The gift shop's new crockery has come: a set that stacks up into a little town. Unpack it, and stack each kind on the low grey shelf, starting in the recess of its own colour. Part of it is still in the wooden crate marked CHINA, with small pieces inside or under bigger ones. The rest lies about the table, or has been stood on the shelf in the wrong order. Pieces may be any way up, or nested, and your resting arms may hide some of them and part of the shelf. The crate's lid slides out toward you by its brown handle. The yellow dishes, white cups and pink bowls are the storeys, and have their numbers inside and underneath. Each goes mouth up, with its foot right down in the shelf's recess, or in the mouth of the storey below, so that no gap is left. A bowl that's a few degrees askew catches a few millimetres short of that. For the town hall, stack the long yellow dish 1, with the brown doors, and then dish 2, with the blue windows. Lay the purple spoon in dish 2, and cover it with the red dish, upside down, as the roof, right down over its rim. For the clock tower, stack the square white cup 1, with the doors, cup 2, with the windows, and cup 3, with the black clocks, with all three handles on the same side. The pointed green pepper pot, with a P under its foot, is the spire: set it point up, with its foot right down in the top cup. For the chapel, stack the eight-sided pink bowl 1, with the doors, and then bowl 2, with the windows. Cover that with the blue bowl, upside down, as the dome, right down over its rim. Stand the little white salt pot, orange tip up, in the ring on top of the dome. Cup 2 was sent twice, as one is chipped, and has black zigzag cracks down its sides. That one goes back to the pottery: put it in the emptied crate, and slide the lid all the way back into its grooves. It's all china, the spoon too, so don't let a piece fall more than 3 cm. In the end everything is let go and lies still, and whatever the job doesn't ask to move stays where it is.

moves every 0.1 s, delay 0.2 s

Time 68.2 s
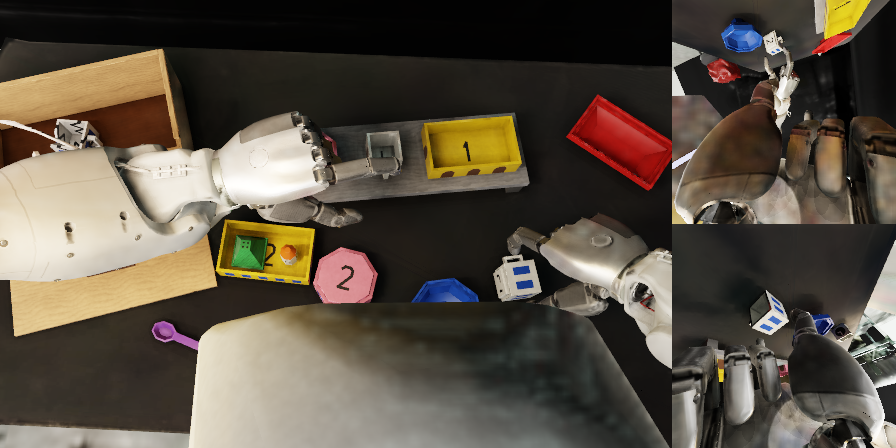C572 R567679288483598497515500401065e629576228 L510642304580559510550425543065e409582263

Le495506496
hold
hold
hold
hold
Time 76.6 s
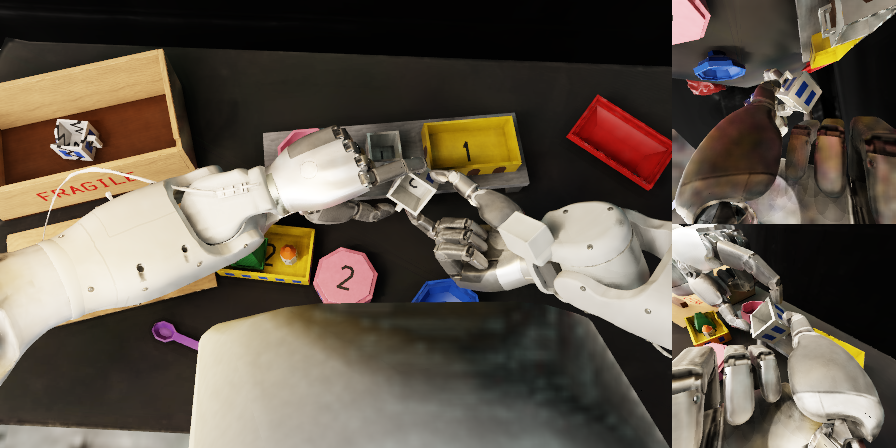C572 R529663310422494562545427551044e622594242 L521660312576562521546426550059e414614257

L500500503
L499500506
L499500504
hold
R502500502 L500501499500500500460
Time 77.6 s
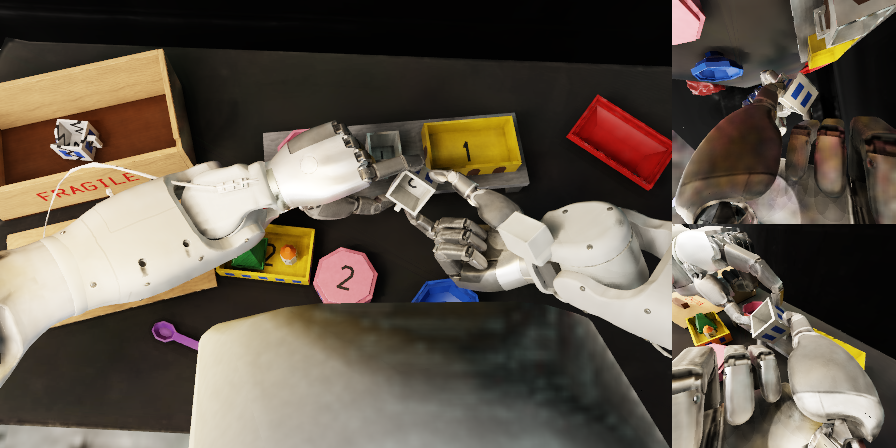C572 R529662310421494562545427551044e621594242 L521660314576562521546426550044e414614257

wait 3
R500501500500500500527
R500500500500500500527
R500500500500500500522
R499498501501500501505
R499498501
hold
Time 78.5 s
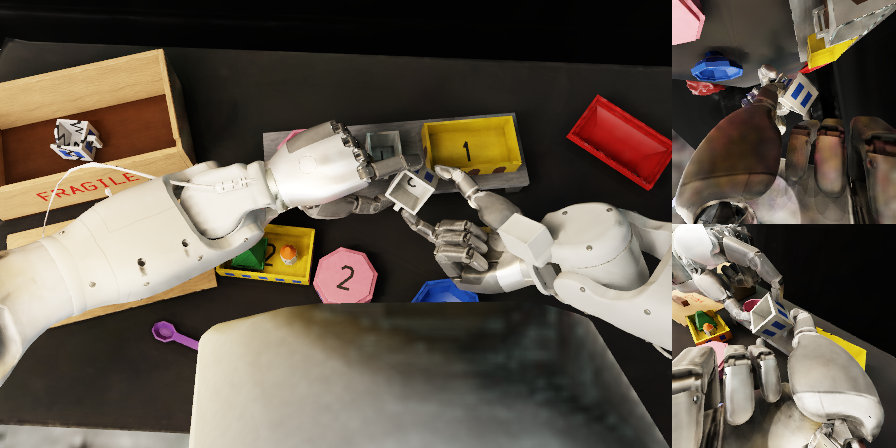C572 R529663310421494561545427551065e622594241 L521660314576561521546426549044e414614257

hold
R503500498
R506500496
R516501488
R524502481501500499500
R527502483509498495525 L500499501498499500490
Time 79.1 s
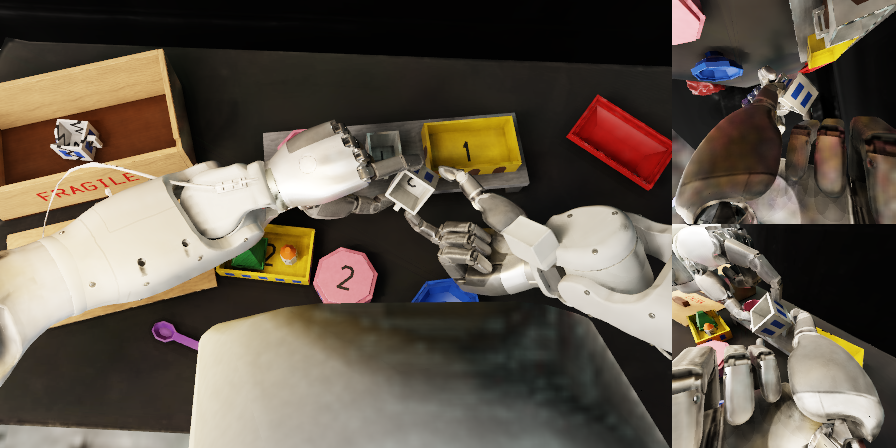C572 R532663307421494561545427551065e623594239 L521660314576561521546426549044e414614257

R526500487516496491525 L499499502496497501490e498505495
R518499496527494485513 L497495507490492501490e494502494
R511497504536491481500 L495493511483487501490
R506496506539488481500 L493490516478483501490
R505497506540487481500 L493490518476481501490
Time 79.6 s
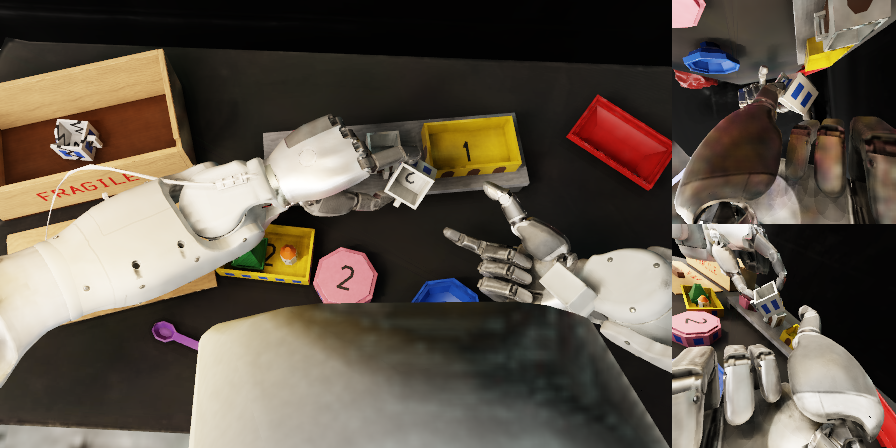C572 R543663303414490549522405520089e628592231 L520658317573566520540436565044e412614256

R503497503539485481500 L493489518476480501490
R502497501538484482500 L493488517475481501490
R500496500537483482500 L492489517475481501490
R499496498536482482500 L493489517475481502490
R501497496535480482500 L495499514479484502490
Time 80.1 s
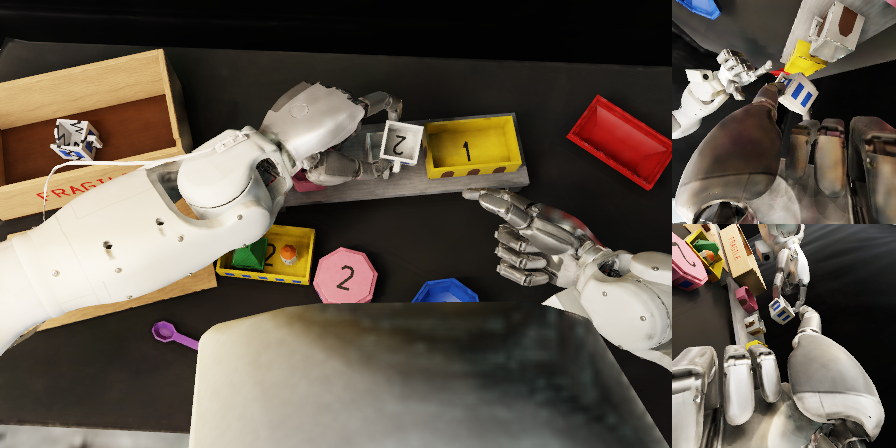C572 R545661305401499516493414450089e627592233 L515653327565575513510475596044e411611256

R501497494534479481500e500500501 L496508511483487501490
R502497494532478480500e501498499 L498522506490492500490
R504497494530478479500 L500530502496497500490
R505496495528478478500 L500524499
R506496495526478477500 L501512499
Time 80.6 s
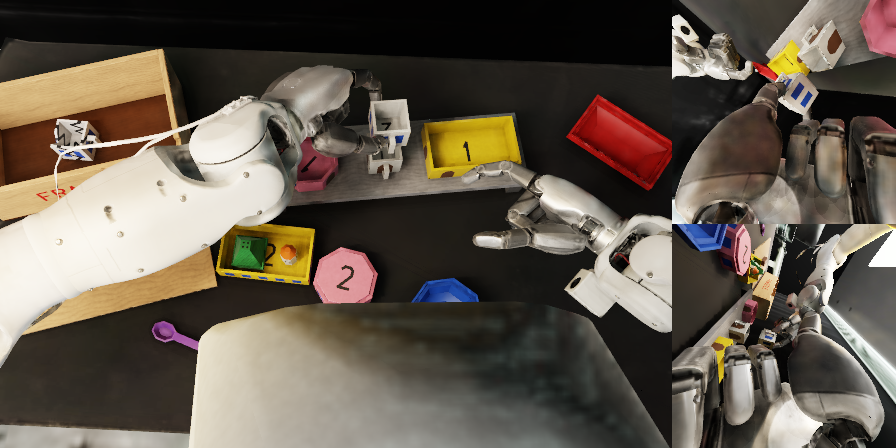C572 R546659302408536485501463407089e626589235 L513660332562578506490501599044e414611259

R508496495524478475500 L501505499
R511496496523478474500 L501502499
R514496498520479473500e503486494 Le499495503
R516496500518481471500e503486494 Le499495503
R516496502516485473500
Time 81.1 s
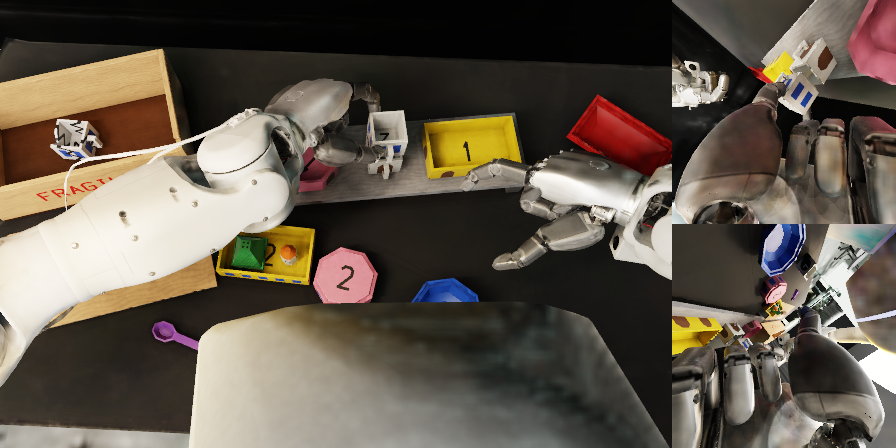C572 R550657299446581479534498406089e627580235 L514663332562578505490501599044e415613259

R516497503513488476500
R511498502507493485500
R505498501503496493500
R502500500501498497500
hold
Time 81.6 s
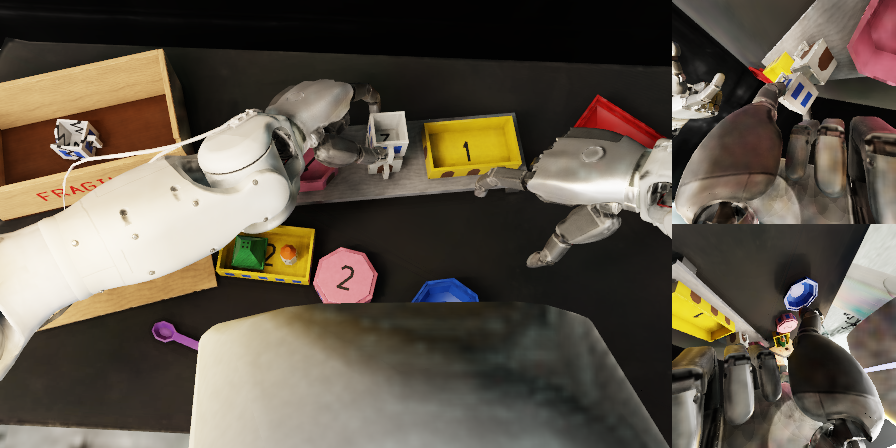C572 R557655300481598489552501414089e627575233 L514663332562578505490501599044e415612259

hold
hold
L499502500
L499505500
L500506500
L500505500
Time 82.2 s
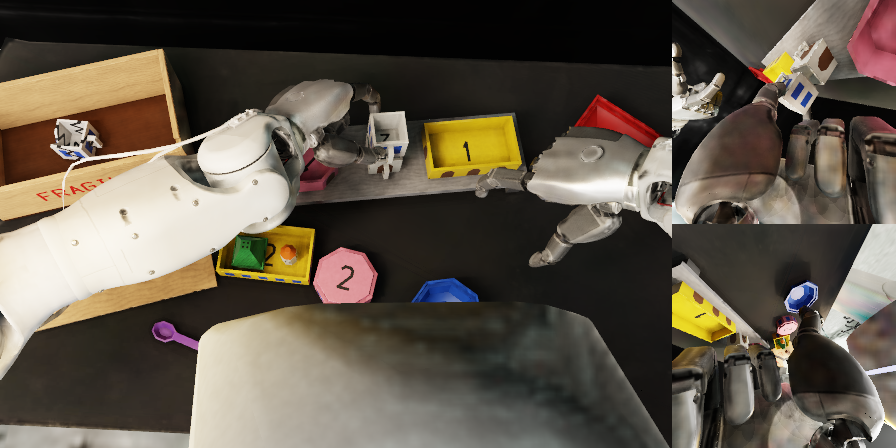C572 R557655300482598489552500415089e627575233 L513664332562578505490501599044e415612259

L500505500
L500505500
L500504500
L500504500
L500503500
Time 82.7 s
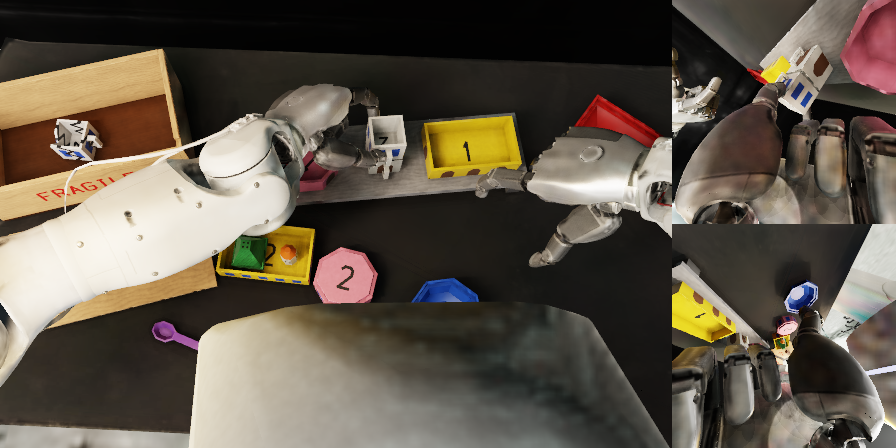C572 R557655300482598489552500415089e627575233 L513666332562578505490501599044e416613259

hold
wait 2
L500501500500500499527
L500501500500500499527
L500500499500500500524
L500500500500500500505
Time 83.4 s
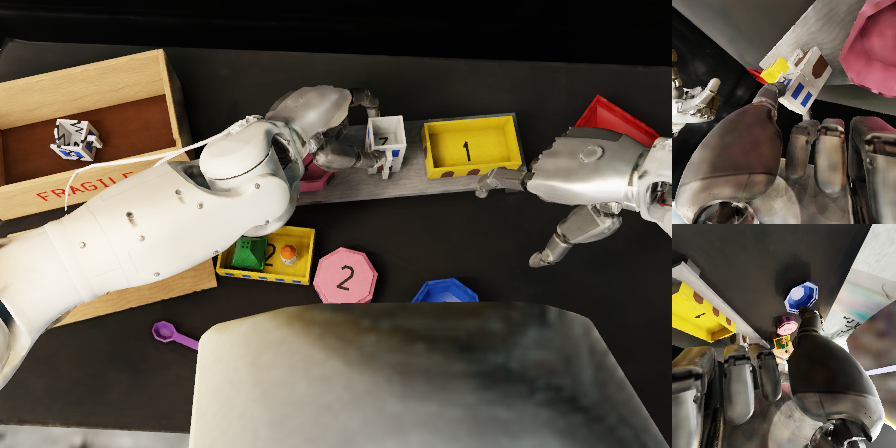C572 R557655300482598489552500415089e627575233 L513667332563578506490501599061e416613259

hold
hold
hold
L500497500
L499495500
L495487499
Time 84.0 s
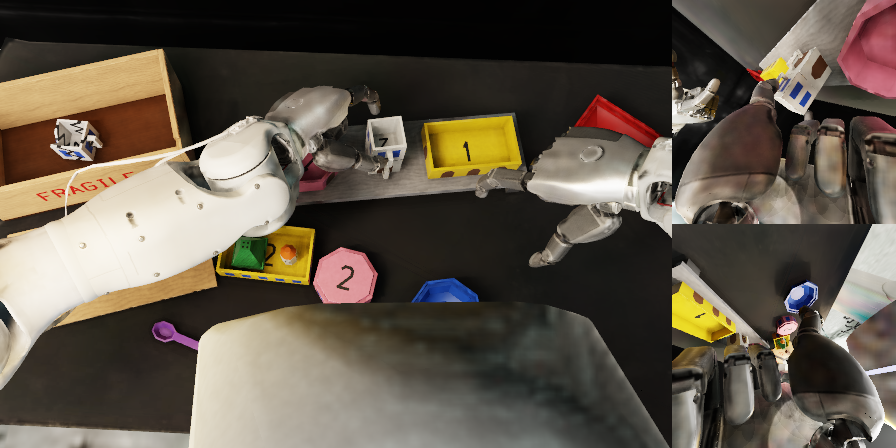C572 R557655300482598489552500415089e627575233 L513667332562578505490501600065e415613259

L492480499
L489477491501504501500
L487477481501509501500
L487488467501517502500
L489499455501523502500
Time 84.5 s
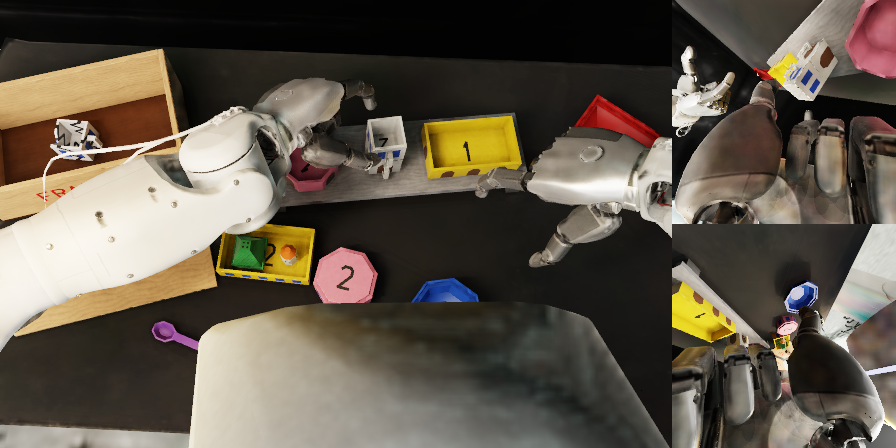C572 R557655300482598489552500415089e627575233 L509657327562578502497500600065e409608256

L491509450502525503500
L493514449502525503500
L494516448502525503500
L494517448502526503500
L494517448501526503500
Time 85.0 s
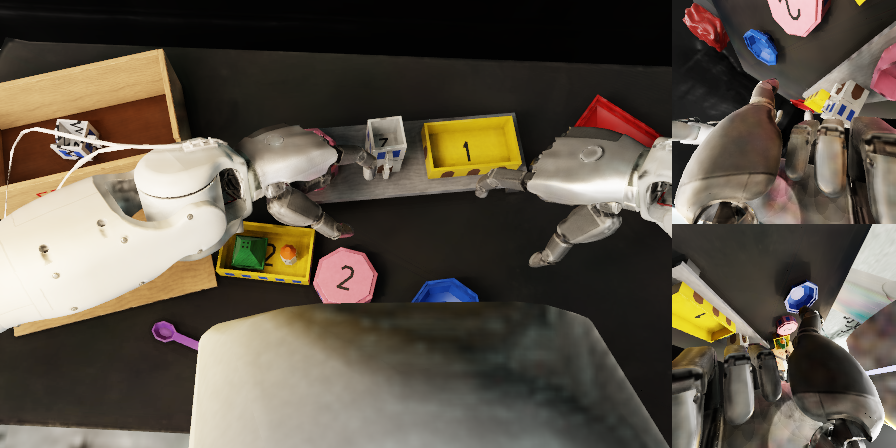C572 R557655300482598489552500415089e627575233 L505661300553582477543498590065e401604250

L494516447501526503500
L495516447502526503500
L495516448502526503500
L495515450502525502500e504496508
L495515452502524502500e506497510
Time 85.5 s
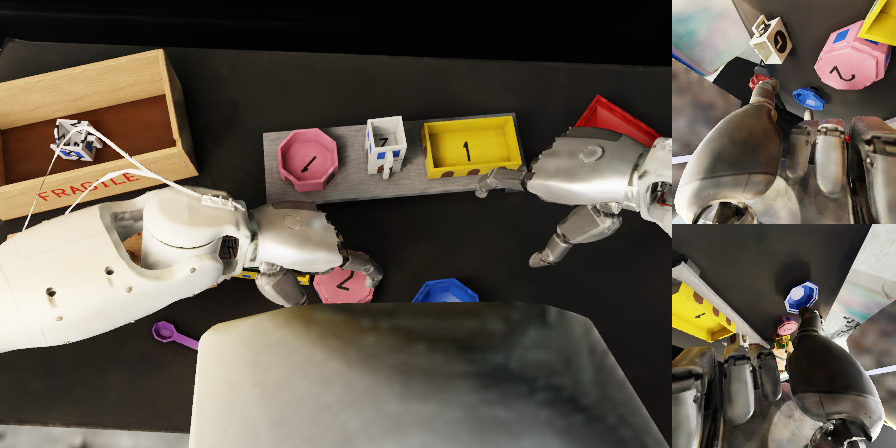C572 R557655300482598489552500415089e627575233 L502670272532585458581499559065e400603249

L497513465501518502500
L499512476500512501500
L500512487500505501500
L501511494
L501506498
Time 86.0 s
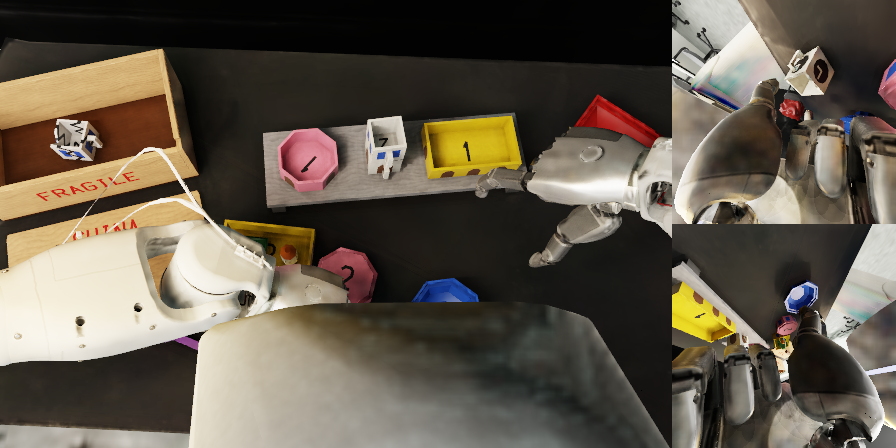C572 R557655300482598489552500415089e627575233 L501677255516586452594501534065e402603252

L500502500e502497504
Le501496504
hold
hold
hold
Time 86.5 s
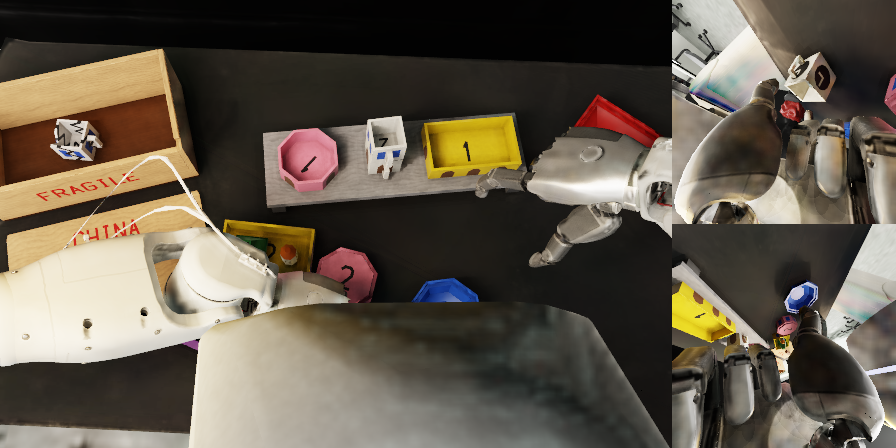C572 R557655300482598489552500415089e627575233 L501679254516587453594501534065e403603253

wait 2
L501504498500501499500
L502507496
L501508496
L500508498
L500507498
L501506498e505497507
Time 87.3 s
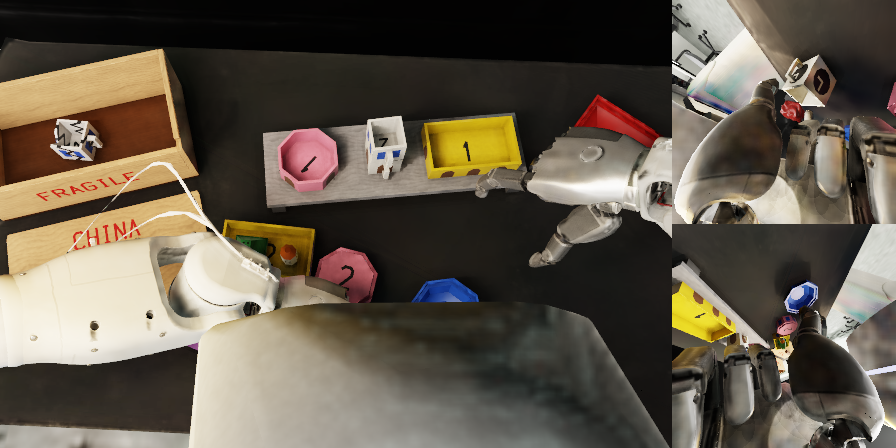C572 R557655300482598489552500415089e627575233 L501682253517586452594500533065e404604253

L501505499e505495507
L500502500
L500501499500500500460
L500500500500500500460
L500500500500501500460
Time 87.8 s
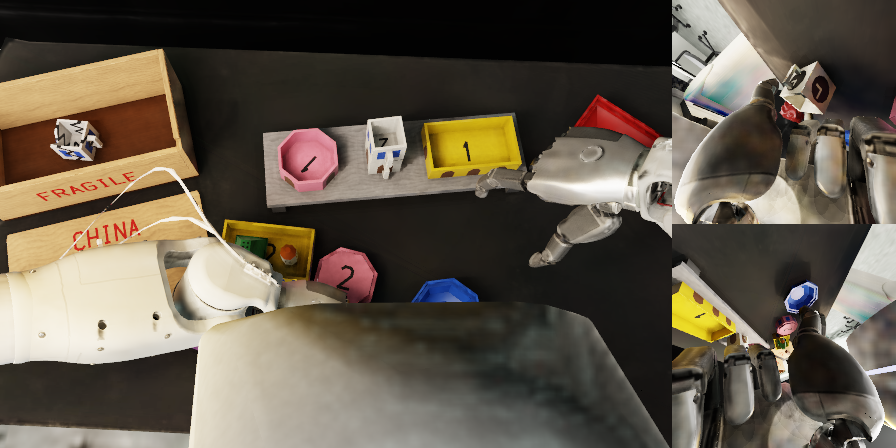C572 R557655300482598489552500415089e627575233 L501684253517586452594500533043e406604255

L500500500500501500460
L500500500500500500460
L500500500500500500460
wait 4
L500498500
L500495500
L499484500
L500474500
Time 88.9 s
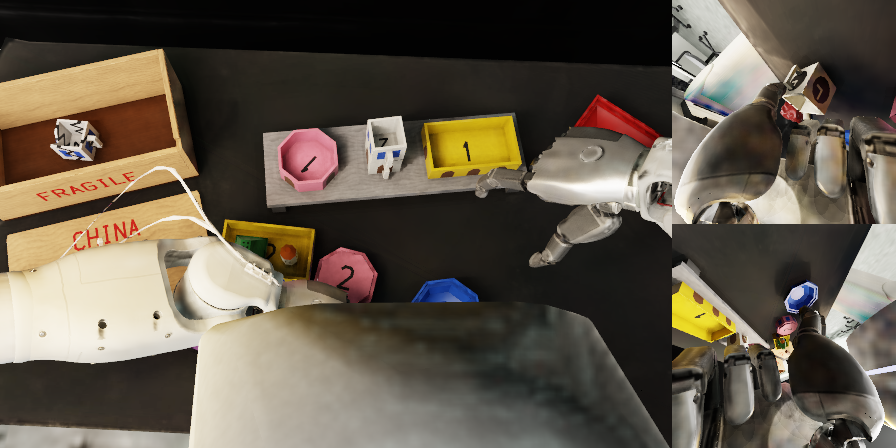C572 R557656300482598489552500415089e627575233 L501683253516586452595500533043e405602255

L501466504500498500490
L501461508500496500490e491478498
L504459523500489500490e491477497
L508459535500484501490
L510466545500479500490
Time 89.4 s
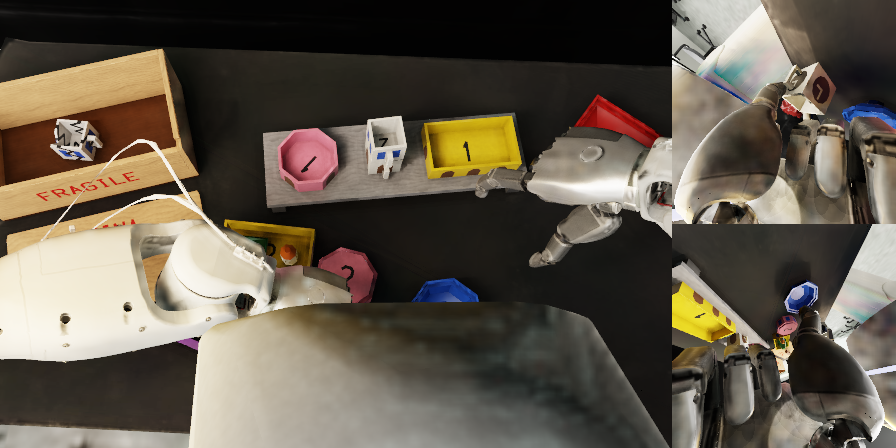C572 R557656300482598489552500415089e627575233 L503665257520586453592500540043e401595253

L512473550500476500490
L512483552500475501490
L512490552500475500490
L512494551500475500490
L513495551500476500490
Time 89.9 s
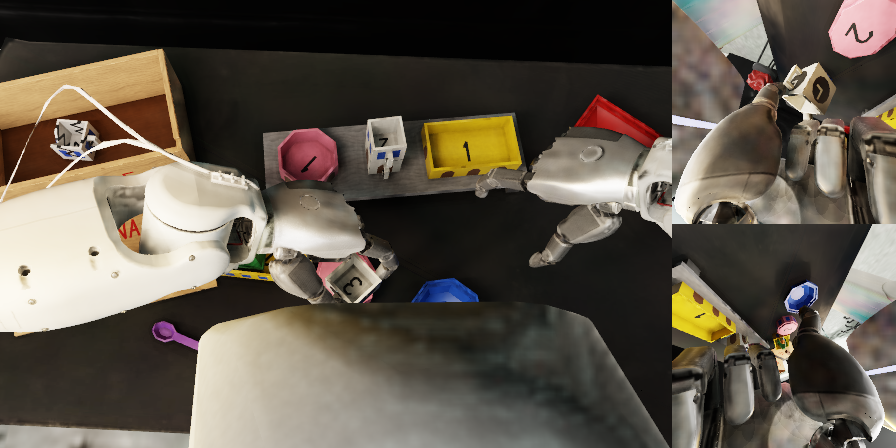C572 R557656300482598489552500415089e627575233 L509652284538586466566501575043e401591254

L513495551500476500490
L513495551500475500490
L513495551500475500490
L514495551500476500490
L513495548500477500490
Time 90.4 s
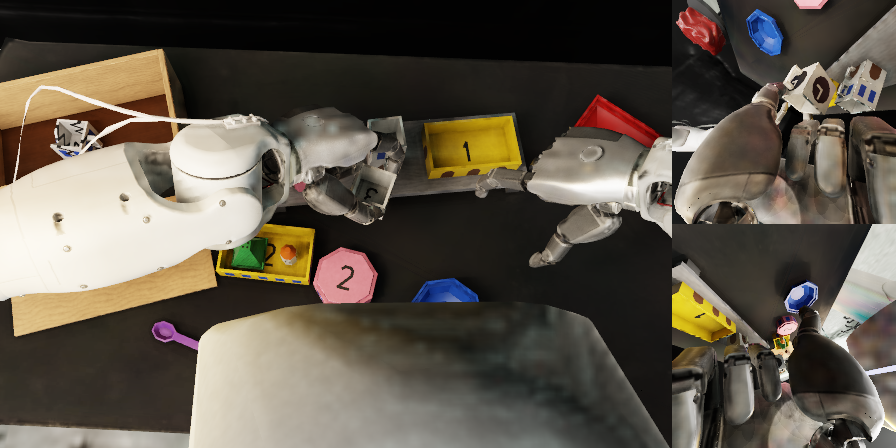C572 R557656300482598489552500415089e627575233 L515650312548587487524501597043e409594261

L513495545500478500490
L510500531499485500490
L507504518499491500490e516495511
L502508509500495500490e509492507
L501508503
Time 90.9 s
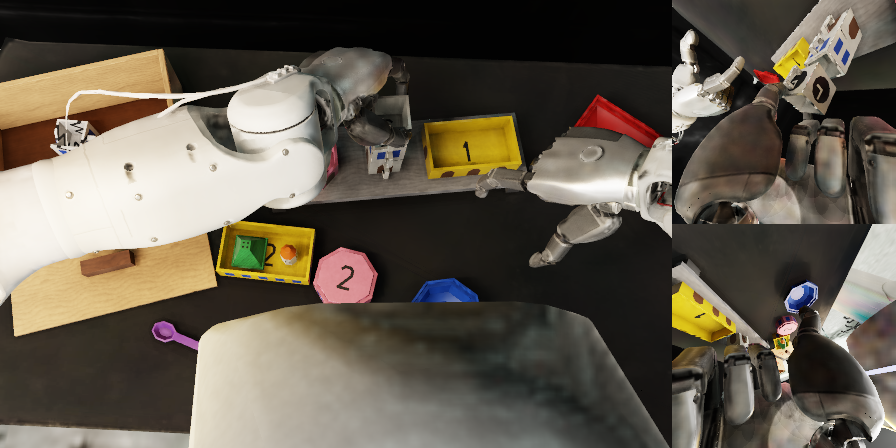C572 R557656300482598489552500415089e627575233 L521649332550587503491502600043e419596268

L500506500
hold
hold
hold
L500502500500498500490
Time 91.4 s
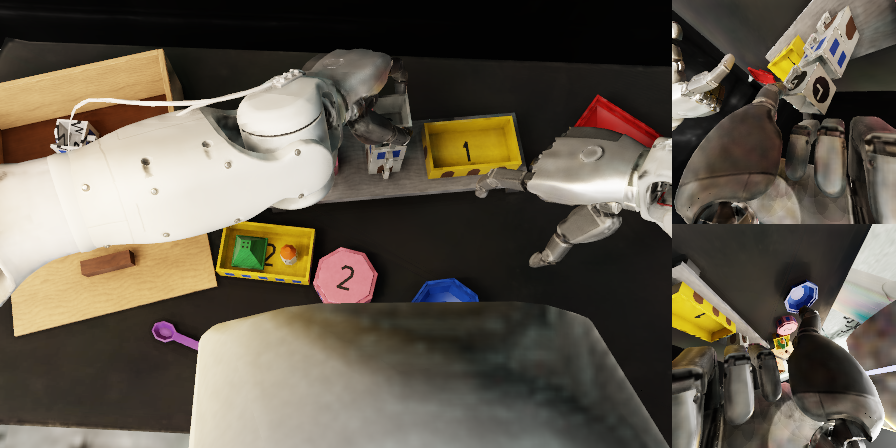C572 R557656300482598489552500415089e627575233 L521651332550587504490501599043e422595270

L500505500500496500490
L500506500
L500505500
L500505500e503491503
L500505499e504488504
L500502500
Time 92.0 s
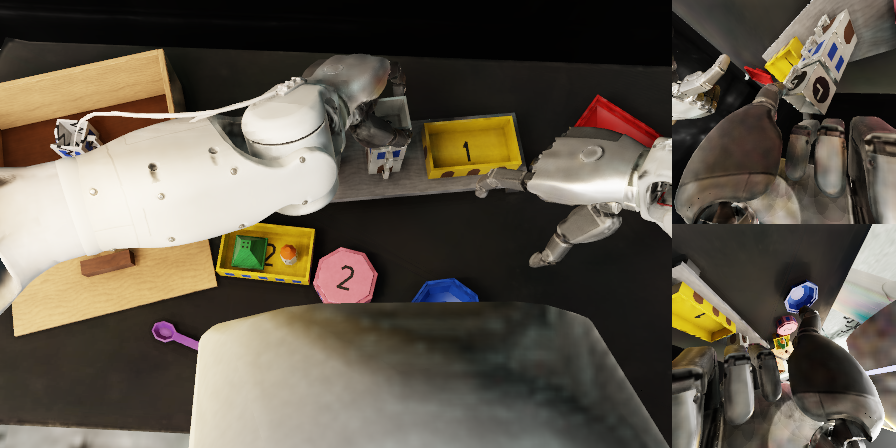C572 R557656300482598489552500415089e627575233 L521654332550587506486501599043e422595270

L500503500
L500502500
hold
hold
hold
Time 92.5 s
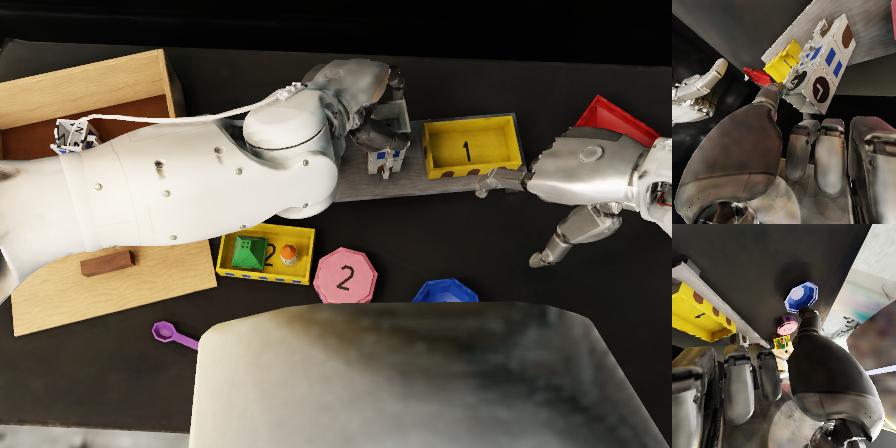C572 R557656300482598489552500415089e627575233 L521655332550587506486501599043e423593271

L500500500500500500528
L500500500500500500528
L500500500500500500525
L500500500500500500505
hold
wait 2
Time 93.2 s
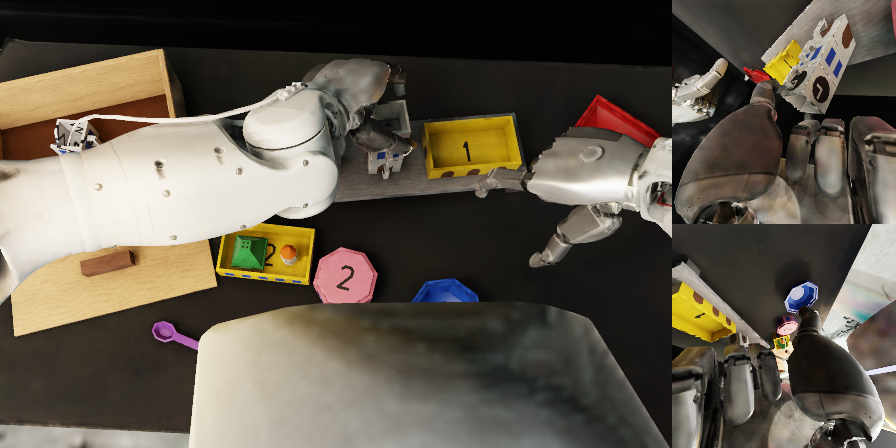C572 R557656300482598489552500415089e627575233 L521655332550587506486501599064e422592271

L500498500
L499496500
L496487500
L494479500
L485478495500501499500e485476495
L477481490e478475490
L467495484500503498500
L460509476500505496500
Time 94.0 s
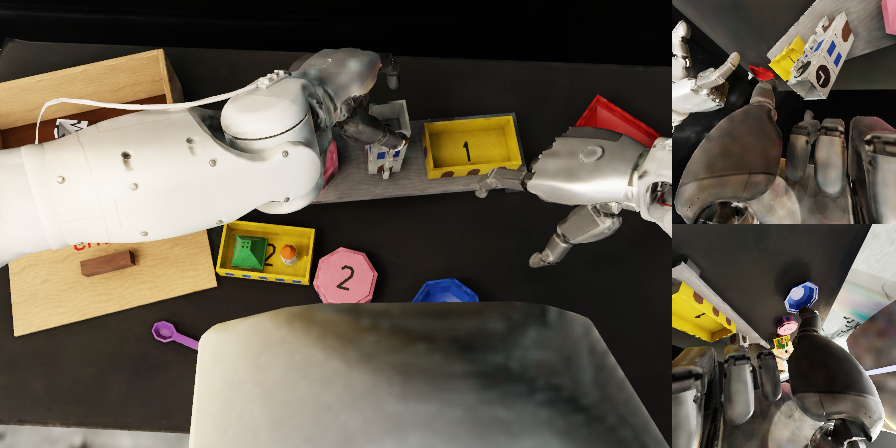C572 R557656300482598489552500415089e627575233 L515646330550586505488501599064e416587267

L456520473500505496464
L456525473500505496464
L457527472500505496486e472502468
L457527472500504496500e475501468
L457526473500505496500
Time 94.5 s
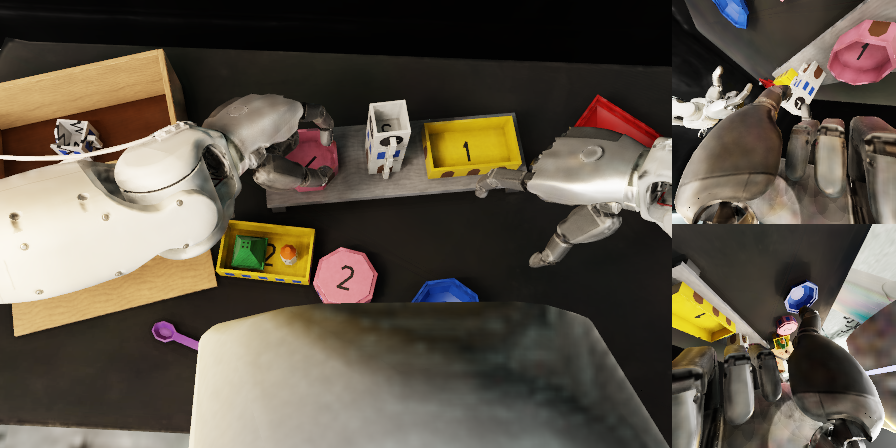C572 R557656300482598489552500415089e627575233 L493656315557582500498502600028e399587252

L457528472500505496500
L459527474501504497500
L461525474500505497500
L473521481500504497500
L484518489
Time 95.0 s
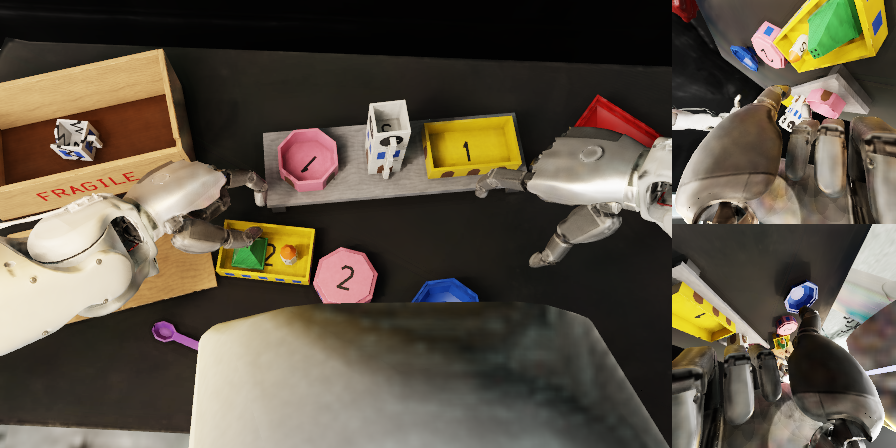C572 R557656300482598489552500415089e627575233 L472670301563578494509501600028e390588239

L495513494
L501511498
L502506500
hold
hold
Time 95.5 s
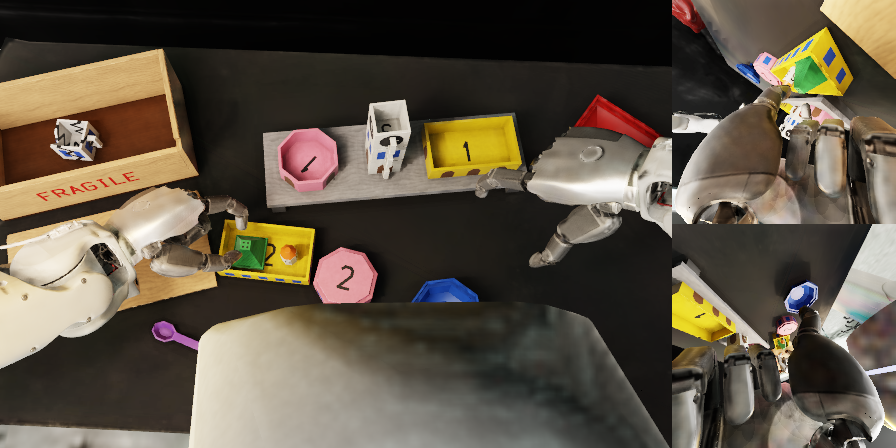C572 R557656300482598489552500415089e627575233 L468676298564577494510500600028e389590237

hold
L501505499
L502510499499501500500
L503511499
L504510499
L504509499
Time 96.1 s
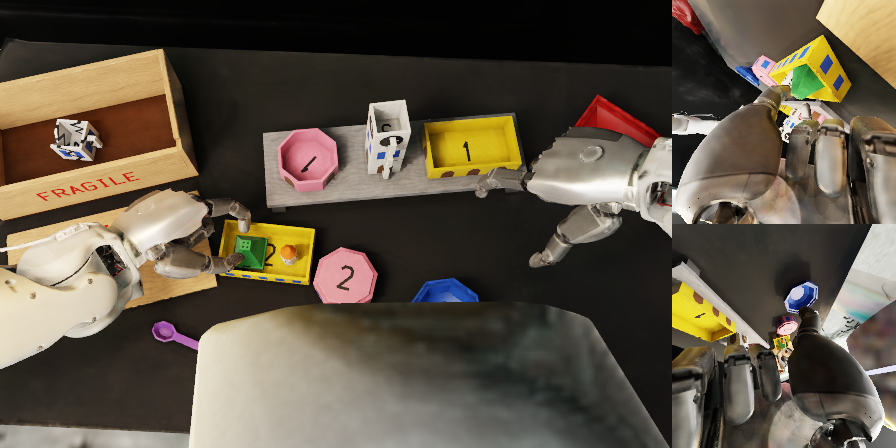C572 R557656300482598489552500415089e627575233 L469679298563577493510501599028e391591239

L503508499
L502505500
L501503500
L500501500500500500470
L500500500500500500470
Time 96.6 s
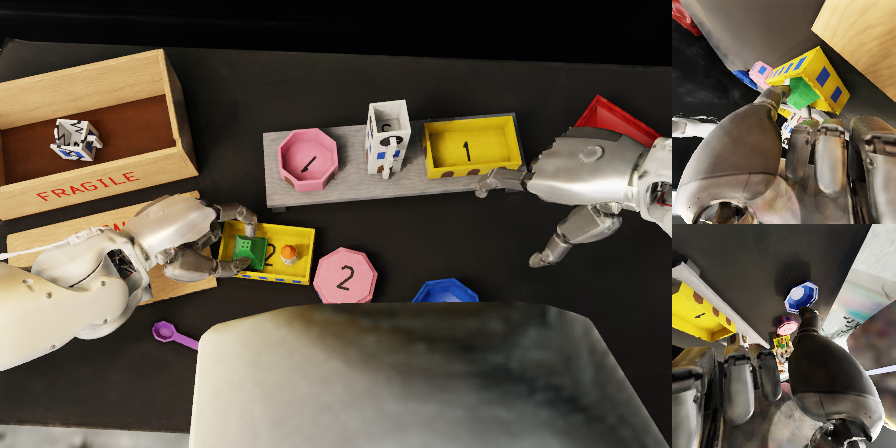C572 R557656300482598489552500415089e627575233 L470683298563577492511501599028e392593241

L500500500500500500482
L500501500500500500482
L500500500500500500482
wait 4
L500498500
L500496500
L500494500
L500492500
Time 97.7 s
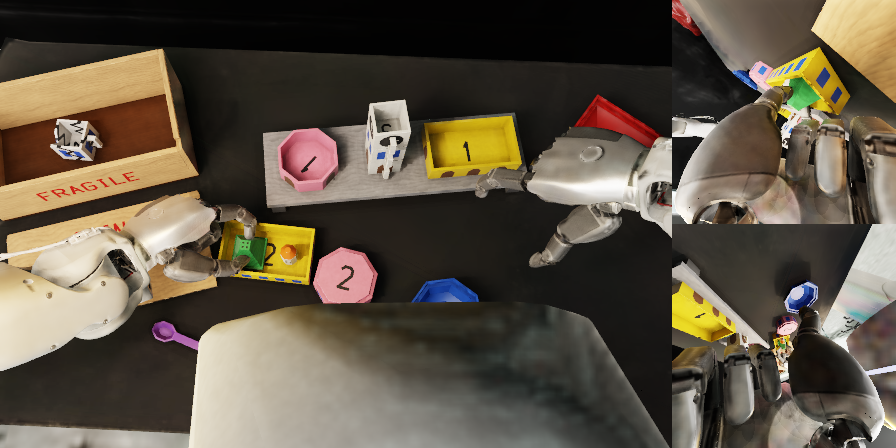C572 R557656300482598489552500415089e627575233 L470682297564577492510501599022e392593241

L500493500
L500494501
L501496501
L501499500
L500500500
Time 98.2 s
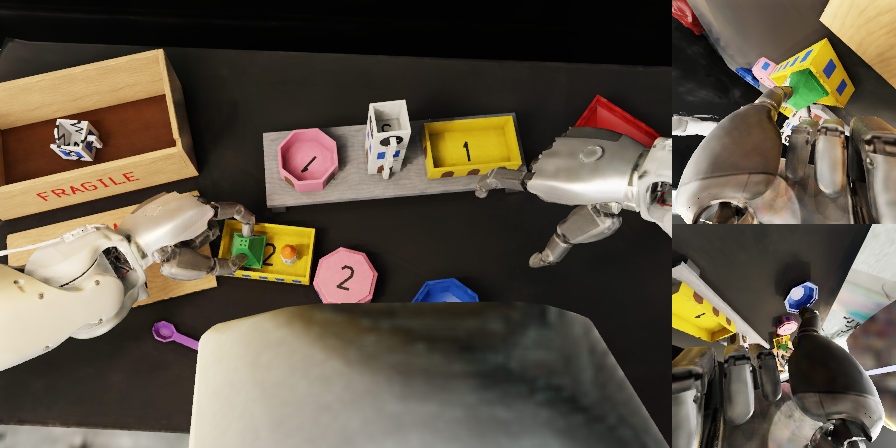C572 R557656300482598489552500415089e627575233 L470679297563577492510501599022e391591239

hold
R498502499 L500496500
R495503499 L500492500
R483508497499500503500 L501480501
R473513495497501505500 L502468502
R464518492496500506500 L511463510501498500490
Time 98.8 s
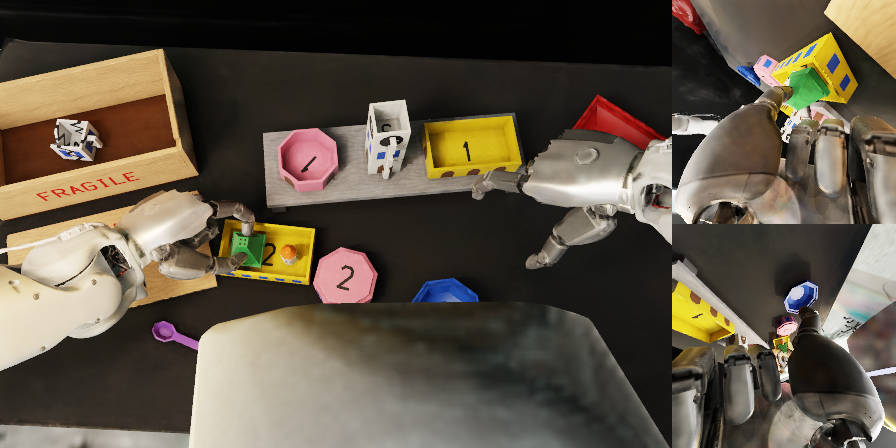C572 R553657299480597489552501415089e625576236 L470675297563577492511502599022e390590238

R458520491496500507500 L520462516501497500490
R456522491496500507500 L531465523500496500490
R456522491496500507500 L538470528500495500490
R455522491496500507500 L541471528500495500490
R455521491496500507500 L541471528500495500490
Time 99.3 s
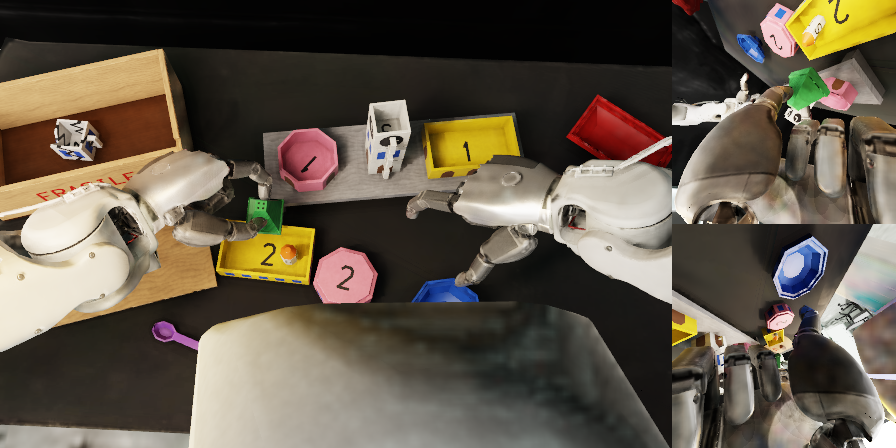C572 R532668295468593481551500414089e618582248 L483657307563577497504501600022e391586241

R459520492496500507500 L542471528500495500490
R462519492496500507500 L542472529500495500490
R472516494497500504500 L542472529500495500490
R482514496498500502500 L542471528500495500490
R490512498 L538476525500496500490
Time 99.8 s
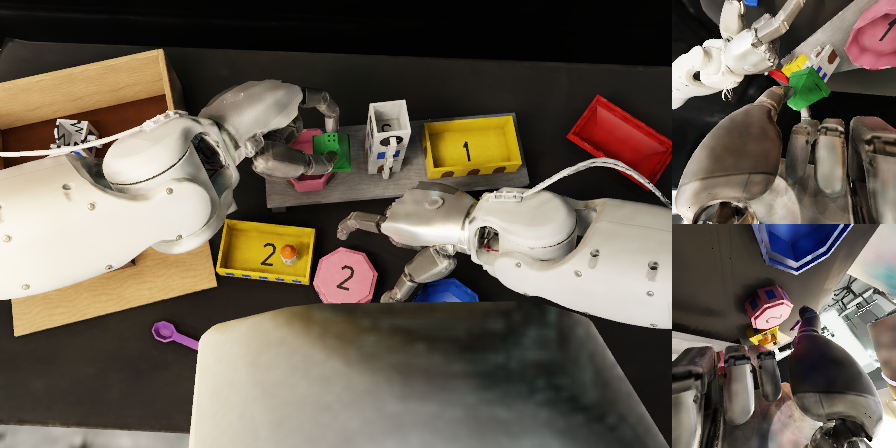C572 R512678291458587475551500414089e607592257 L504642323563577503493502600022e403584257

R495510498 L534482522500496500490
R499505500 L521500513
L511515506e515499510
L504517503e510497506
L502510501
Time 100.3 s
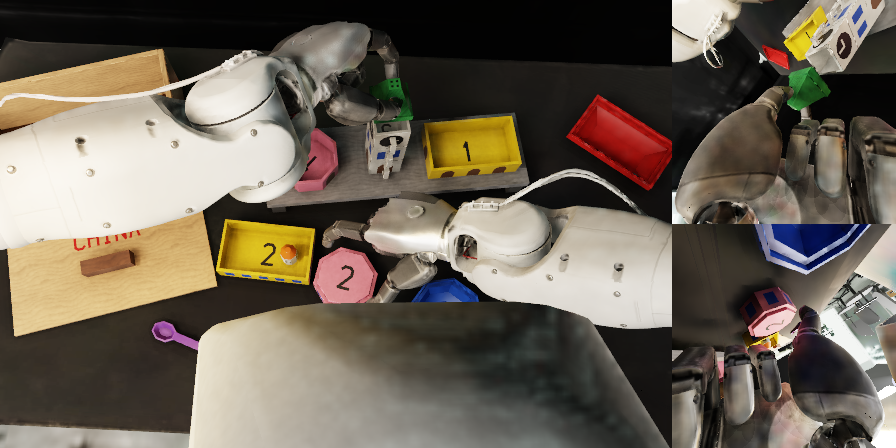C572 R509682290457587474551500414089e604595259 L518639332563578506487502599022e415582268

L500505500
hold
hold
hold
hold
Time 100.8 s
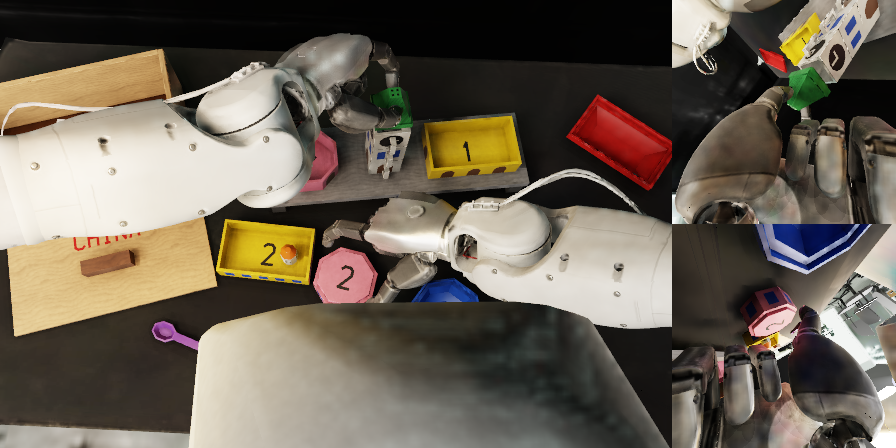C572 R509682290457587475551500414089e604595259 L518641332563578506488502599021e417582269

hold
L500503500501499499490
L500506501
L500506500
L500504500
L500504500
L500505500e504493503
L500505500e505492503
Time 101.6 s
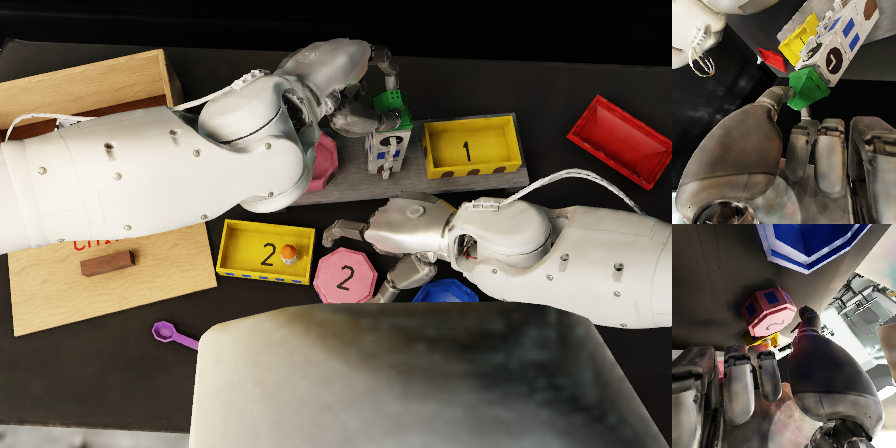C572 R509682290457587475551500414089e604595259 L518643333563577508487501599021e418583269

L501503500
L500502500
hold
hold
hold
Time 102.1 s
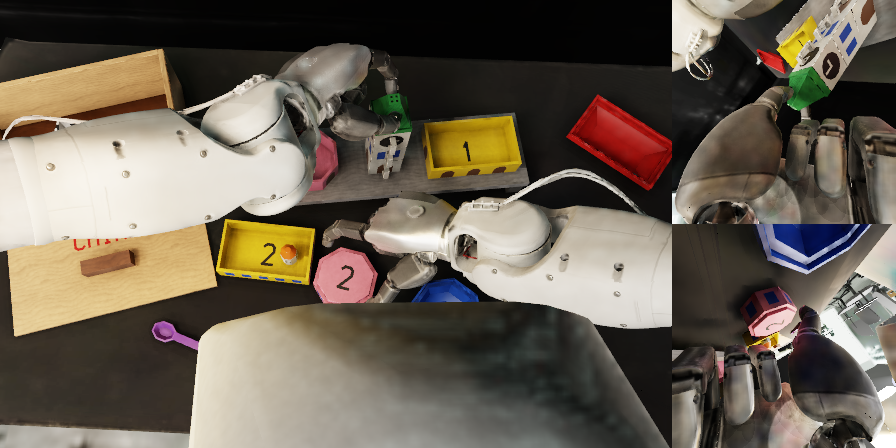C572 R509682290457587475551500414089e604596260 L518645332563577508487501599021e419581270

R499505499 L500500500500500500522
R497511498 L500500500500500500522
R497512498 L500500500500500500518
R497511498
R498509498
R498507499 Le503492502
R498505500 Le504491502
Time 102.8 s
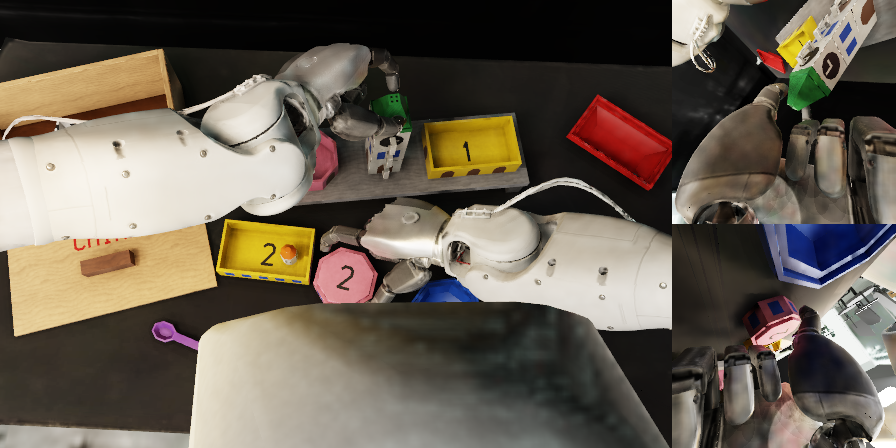C572 R508688289457587475551500414089e602599260 L518645332563577508487501599036e419581270

R499503499
R500501499500500501460
R500501500500500501460
R500501500500500500460
R500500500500500500460
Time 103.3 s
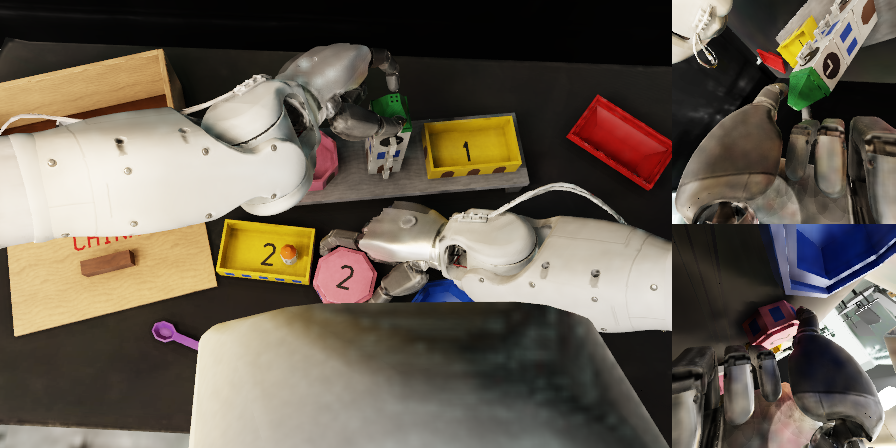C572 R507689289456586475551501414082e601600260 L518645332563577508487501599036e420580270

R500500500500500500460
hold
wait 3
R500496500
R500492500
R500482501498501500490
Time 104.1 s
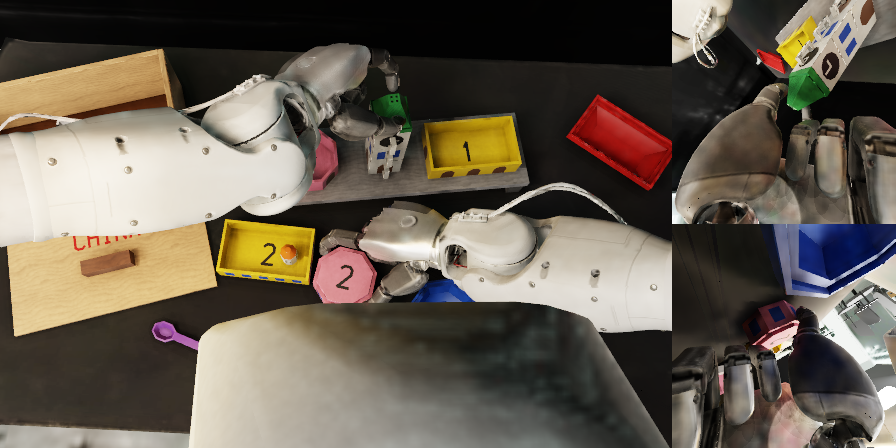C572 R508689289456586474551501414082e602599260 L518645333563577508487501599036e420579270

R499474501496503501490
R498476504489508503490 L498496500
R497481505481513505490 L497491500
R496483506475515506490 L491485497503501499500e493485495
R495484506472516507490 L487481494505502499500e487482491
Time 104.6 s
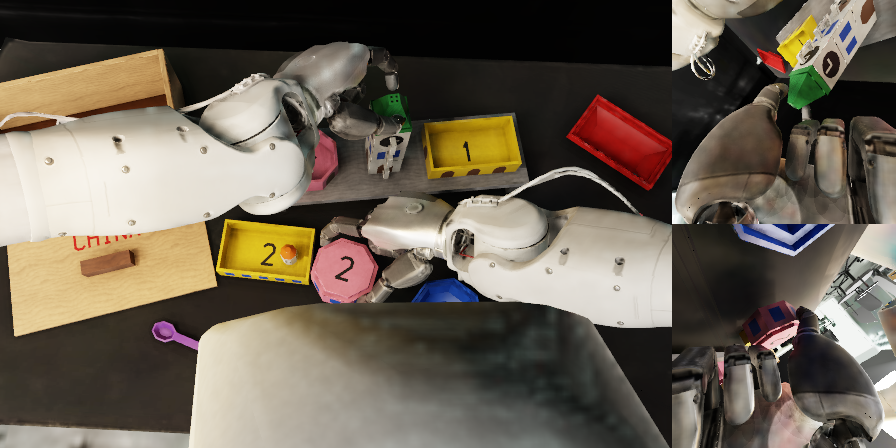C572 R507678290450579466541487410082e605596259 L518643332564577508487501599037e418578269

R495484507472516508490 L479485488511505499500
R495484507472516508490 L474491482518508498500
R495484507471515508490 L469495479521509497540
R495485507471514508490 L467495477523510496540
R495485508471513509490 L466495476523510496534
